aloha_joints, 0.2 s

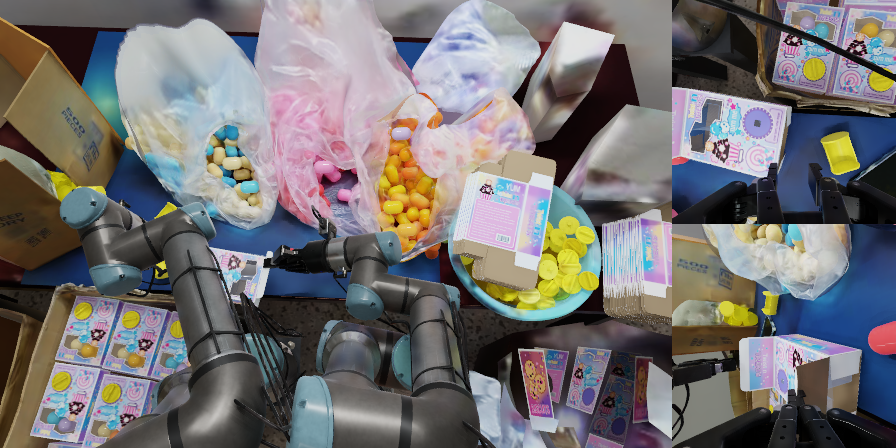R joints 79 -111 159 -119 -28 163, 236 161 124, 2 90 -44, -8 -44 -89, 1. L joints 117 -107 131 -111 -100 27, 250 391 152, 5 -17 -98, 0 99 -17, 34. Camera -103 0 1209, 38 0 -93, 0 -100 0
[2.040, -1.876, 2.279, -1.940, -1.750, 0.469, 0.39, 1.381, -1.935, 2.766, -2.083, -0.486, 2.851, 0.01]

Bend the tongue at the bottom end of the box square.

[2.025, -1.912, 2.303, -1.956, -1.750, 0.514, 0.39, 1.381, -1.935, 2.766, -2.083, -0.486, 2.851, 0.01]
